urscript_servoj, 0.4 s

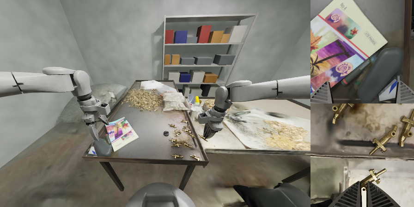R joints 73 -68 -142 -119 22 -41 57, 441 -320 39, 2 0 -100, 100 1 2, 9. L joints -84 79 141 -118 -10 32 -78, 434 366 121, 0 0 -100, -100 6 0, 110. Base. Camera 49 25 573, 84 0 -54, -1 -100 -1
servoj([1.2731, -1.1861, -2.4706, -2.0850, 0.3912, -0.7085, 0.9989]) # right
rq_move(237) # right
servoj([-1.4732, 1.3721, 2.4668, -2.0626, -0.1774, 0.5525, -1.3537]) # left
rq_move(22) # left
set_base([0.000, 0.000, 0.0000])

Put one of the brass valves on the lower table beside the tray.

servoj([1.1037, -1.1476, -2.4446, -2.0133, 0.4395, -0.7088, 0.8643]) # right
rq_move(255) # right
set_base([0.000, 0.000, -0.0001])
